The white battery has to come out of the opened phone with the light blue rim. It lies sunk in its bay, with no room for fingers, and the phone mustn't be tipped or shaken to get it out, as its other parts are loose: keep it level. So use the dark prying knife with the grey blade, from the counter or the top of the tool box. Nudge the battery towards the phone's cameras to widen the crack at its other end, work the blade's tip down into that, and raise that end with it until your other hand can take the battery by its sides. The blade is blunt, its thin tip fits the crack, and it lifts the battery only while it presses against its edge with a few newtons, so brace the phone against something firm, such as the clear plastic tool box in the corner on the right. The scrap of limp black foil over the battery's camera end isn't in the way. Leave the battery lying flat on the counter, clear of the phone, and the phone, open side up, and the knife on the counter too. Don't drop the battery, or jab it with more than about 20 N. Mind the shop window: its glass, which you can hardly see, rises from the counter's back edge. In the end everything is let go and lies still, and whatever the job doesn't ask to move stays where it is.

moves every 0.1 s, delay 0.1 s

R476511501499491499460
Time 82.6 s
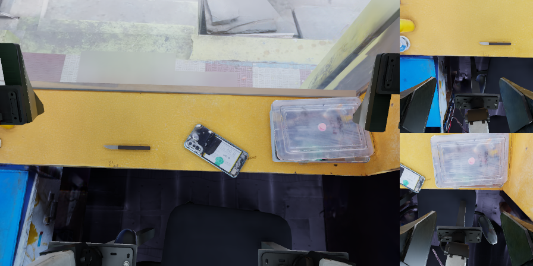C575 R572606286499589546600502499087 L425603287499587549600501500087

R452523502499482499460
R432531502499474498464
R429526501502473498488
R432521504505475498492
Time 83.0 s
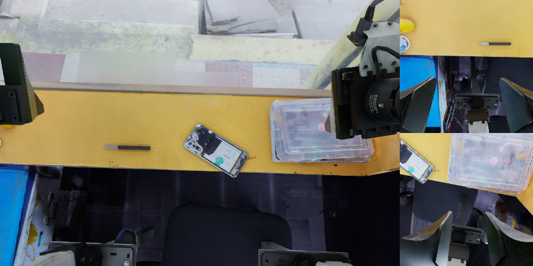C575 R552618286488592537597502526037 L425603287499587549600501500087

R433521506506476499500
R433523506505476499500
R432525507504476499500
R431528509503475499500
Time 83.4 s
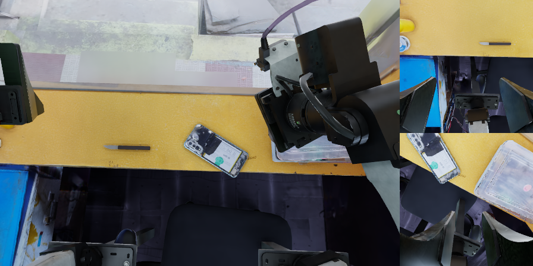C575 R529626285478592534584500554036 L425603287499587549600501500087

R430534510501475499500
R430535509500474498500
R429534508501472499500
R427532508501471499500
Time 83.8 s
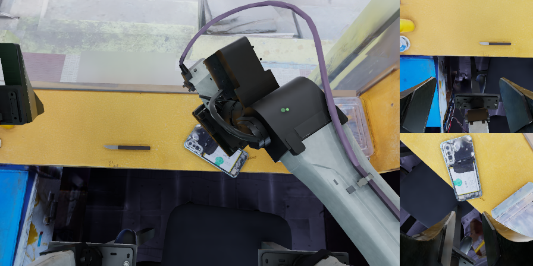C575 R507640285474594524566499575036 L425603287499587549600501500087

R424526510502470501500
R421522510502470503500
R421523507501469503500
R422526504499469502500
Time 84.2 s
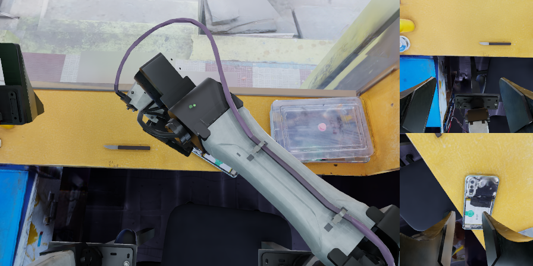C575 R484651288471594516541497591036 L425603287499587549600501500087

R423528502498468501500
R431528499497471501500
R442528494496474499500
R458528490494481498500
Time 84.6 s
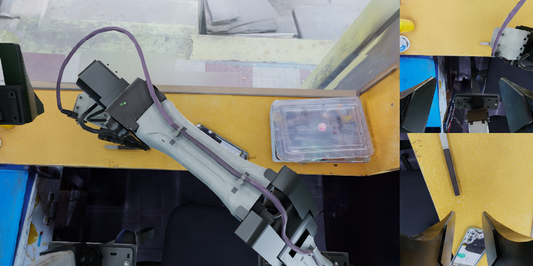C575 R458661291465593509513495599036 L425603287499587549600501500087

R468527489494486497500
R478527488494491497500
R481527488494495497500
R490519487494497497500
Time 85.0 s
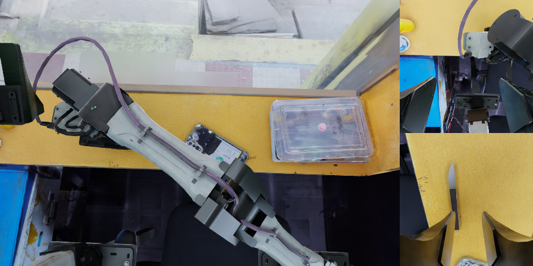C575 R447670291465594506504496600036 L425603287499587549600501500087

R496511487494497497500
R502505487494498497500
R503501489495498498500
R503503489495498498500
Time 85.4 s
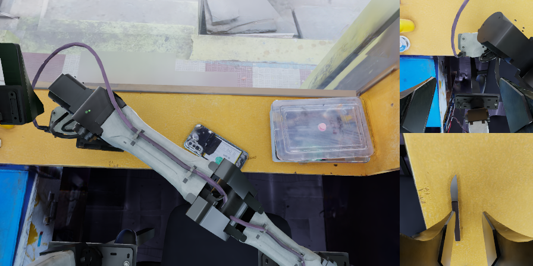C575 R445671291465594505503496600036 L425603287499587549600501500087

R503504489495498498500
R503504490495499498500
R501503493497499499500
R500502495
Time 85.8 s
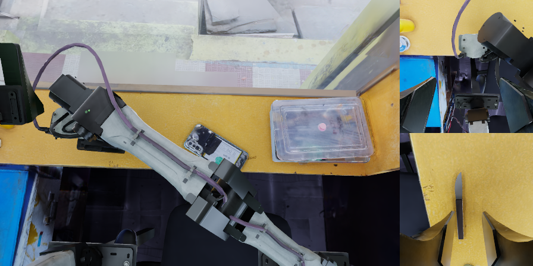C575 R446672289467594501502500600036 L425603287499587549600501500087

R500501497
hold
hold
hold
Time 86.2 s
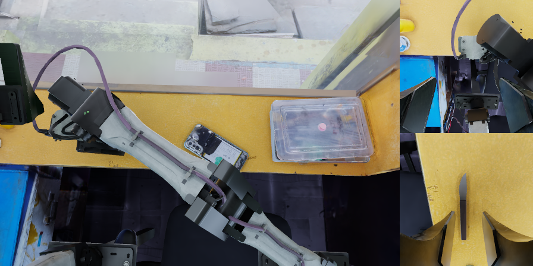C575 R446672288467594500501500600036 L425603287499587549600501500087

hold
hold
hold
R499498502
R499497502
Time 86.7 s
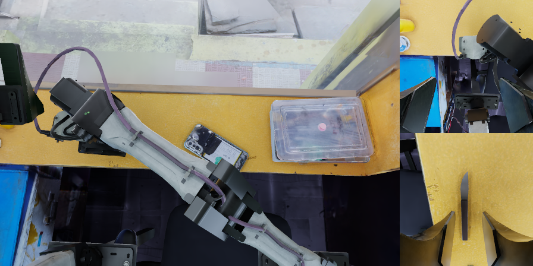C575 R447673287468595499501501600036 L425603287499587549600501500087

R499497502
R498500500
R498503498
R497505496
R494503496501499502500
R491499499503499504500
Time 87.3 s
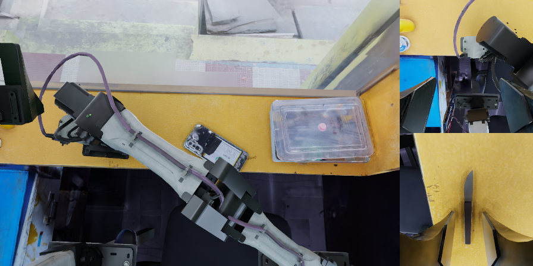C575 R448677286471596498501503600036 L425603287499587549600501500087

R492503500502499504500
R493505500502499503500
R493506500502499503500
R493506500501500502464
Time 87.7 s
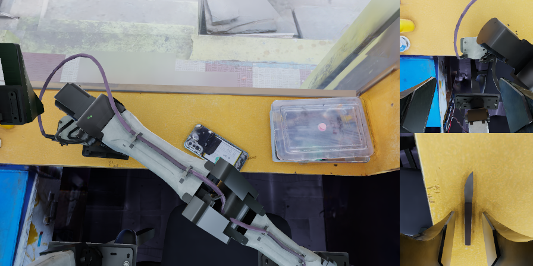C575 R448677286469595499501502600036 L425603287499587549600501500087

R493506499501500502464
R494506498500500501481
R495506499500500501491
R495506499500500501491
